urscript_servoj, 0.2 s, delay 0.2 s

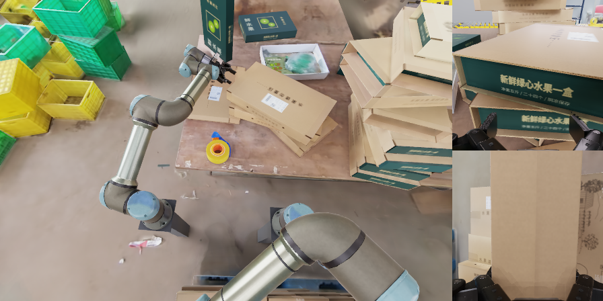R joints 224 -74 101 -135 -70 -137, -604 -26 474, -44 -4 -90, 89 7 -45, 74. L joints 75 -24 32 -102 -156 -93, 822 -6 460, -22 -89 -40, -97 24 1, 87. Camera -170 -31 1363, 47 3 -88, 7 -100 0
servoj([3.9014, -1.2934, 1.7617, -2.3536, -1.2142, -2.3878]) # right
rq_move(39) # right
servoj([1.3050, -0.4144, 0.5655, -1.7836, -2.7256, -1.6237]) # left
rq_move(1) # left

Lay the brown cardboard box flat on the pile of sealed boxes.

servoj([3.8557, -1.3330, 1.8602, -2.4270, -1.1704, -2.4213]) # right
rq_move(156) # right
rq_move(0) # left
